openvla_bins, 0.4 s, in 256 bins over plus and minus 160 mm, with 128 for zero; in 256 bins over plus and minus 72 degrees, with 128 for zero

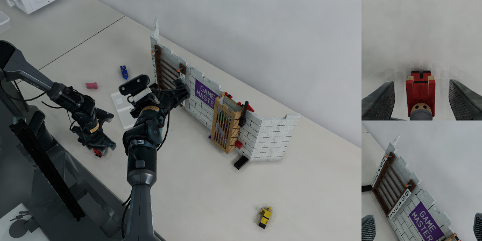R -40 -84 862, 17 -55 82, 84 -35 -41, 100. L -290 99 1154, -1 60 80, 90 35 -26, 56. Camera 1010, -1 -61 -79

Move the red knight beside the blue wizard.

128 128 128 128 128 128 255 128 128 128 128 128 128 141
